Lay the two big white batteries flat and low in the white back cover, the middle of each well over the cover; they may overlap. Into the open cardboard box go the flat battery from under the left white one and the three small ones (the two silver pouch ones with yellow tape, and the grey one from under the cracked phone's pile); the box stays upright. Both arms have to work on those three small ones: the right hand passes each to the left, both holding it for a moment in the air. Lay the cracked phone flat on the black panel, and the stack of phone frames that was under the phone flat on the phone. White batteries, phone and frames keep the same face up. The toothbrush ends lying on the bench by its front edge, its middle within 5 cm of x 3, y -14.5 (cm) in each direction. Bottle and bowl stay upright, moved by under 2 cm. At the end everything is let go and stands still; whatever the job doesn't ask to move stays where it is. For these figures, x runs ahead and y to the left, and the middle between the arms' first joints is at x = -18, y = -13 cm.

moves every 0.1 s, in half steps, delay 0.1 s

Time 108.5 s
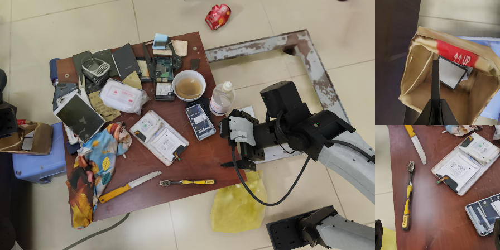C571 R526654286427568496496503600097 L376669299473596512591521535006

L499590491492504493494
L501568492496502494494
L503556493496502494494
L508538490496502494494
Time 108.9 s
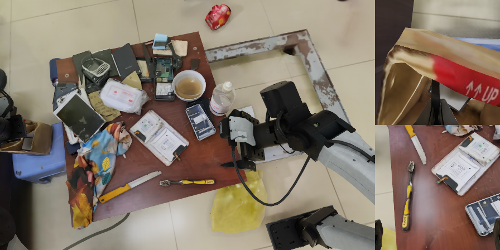C571 R526654286427568496496503600097 L373681300473596510591522534006

L511528489494502493494
L513518490496502494494
L512514492496502494494
L512512492496502494494
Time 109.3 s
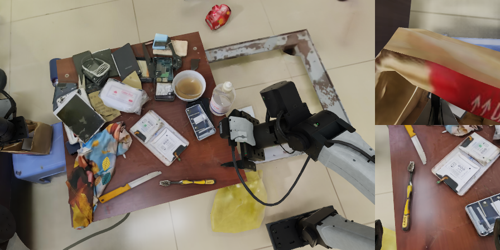C571 R526654286427568496496503600097 L373684299474596510592522534006

L512512492498502495494
L510512491498502495494
L507510492
L505502498
hold
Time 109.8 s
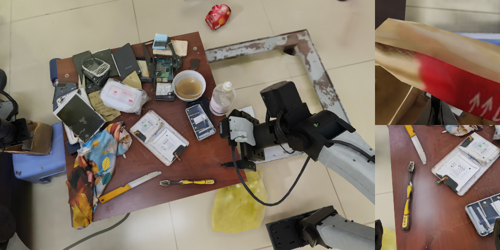C571 R526654286427568496496503600097 L374685298475597508592521533006

hold
L499496502
L499494502
L499494502
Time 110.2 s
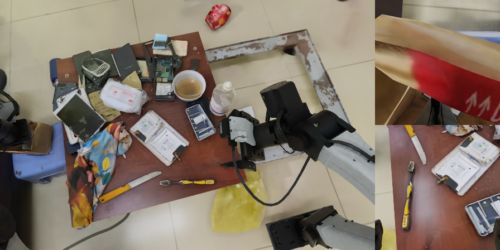C571 R526654286427568496496503600097 L374686298476597508592520532006

L497494501
L497494501
L499494502
L499494502
L499494502500500500516
L499494502500500500516
L499494502502500501512
L499494502
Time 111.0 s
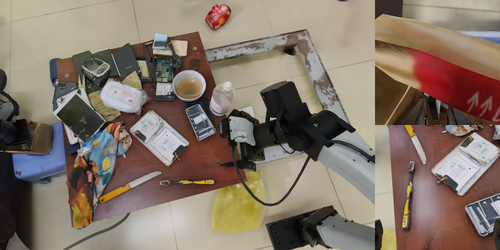C571 R526654286427568496496503600097 L374686298476597508592520532020

L501438509509500506500
L502384518516500508500
L516352508516500508500
L528336507518500509500
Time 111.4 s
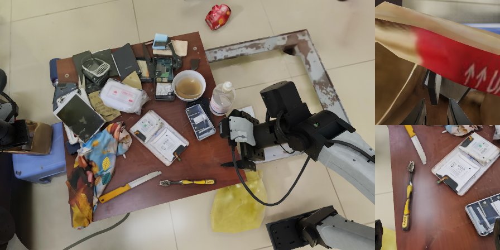C571 R526654286427568496496503600097 L375684296478597505593520532020

L545374484510500506500
L556418473506498502500
L557460469498498499540
L552486467493498497540
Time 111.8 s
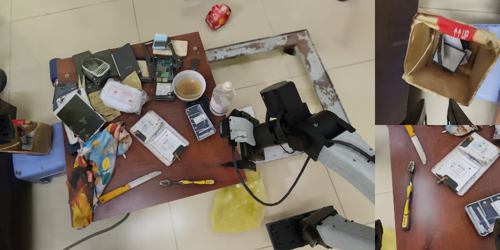C571 R526654286427568496496503600097 L379663293475596511592520533020

L533498481496498499540
L523498490498498499538
L516492498502498501526
L513488501501498503508
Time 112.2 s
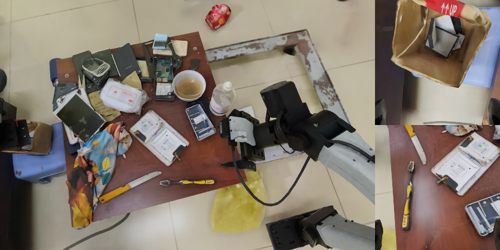C571 R526654286427568496496503600097 L384662289477597508593519532093

L513488501
L513488501
L511490500
L505494498
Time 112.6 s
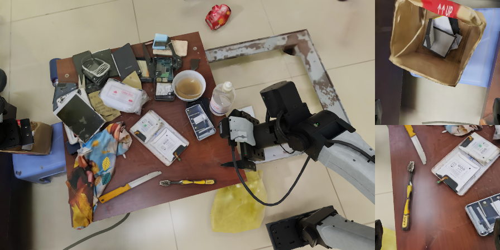C571 R526654286427568496496503600097 L385662290477597508593519533097

hold
L500504496
L499504497
hold
